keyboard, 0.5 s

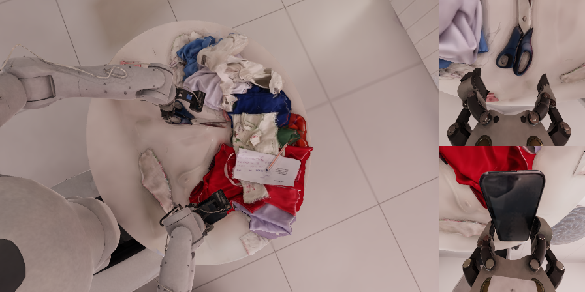R -67 1027 -104, 11 99 5, 50 -1 -87, 81. L -170 1046 282, 3 100 0, -20 1 -98, 105. Camera 1107, 0 99 13, 100 0 0

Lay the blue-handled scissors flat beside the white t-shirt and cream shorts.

R> a19 f1 w58 q2 j1 x41 L> a1 r14 w3 q9 l2
